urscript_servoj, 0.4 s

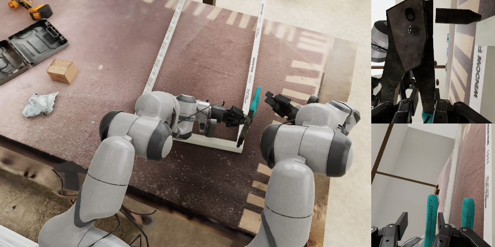R joints 3 45 -30 -108 114 81 -67, 696 -267 190, 57 82 -1, 17 -14 -98, 49. L joints -13 60 -5 -82 -95 104 -128, 625 -202 106, -7 -100 -7, 0 7 -100, 28. Camera -115 -31 1220, 53 7 -85, 14 -99 0
servoj([0.0537, 0.7925, -0.5271, -1.8775, 1.9875, 1.4203, -1.1763]) # right
rq_move(112) # right
servoj([-0.2341, 1.0429, -0.0850, -1.4368, -1.6533, 1.8168, -2.2421]) # left
rq_move(174) # left

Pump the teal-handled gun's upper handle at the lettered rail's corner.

servoj([0.0342, 0.8083, -0.5128, -1.8551, 2.0046, 1.3944, -1.1780]) # right
rq_move(110) # right
servoj([-0.2269, 1.0405, -0.0955, -1.3990, -1.6543, 1.8051, -2.2850]) # left
rq_move(254) # left
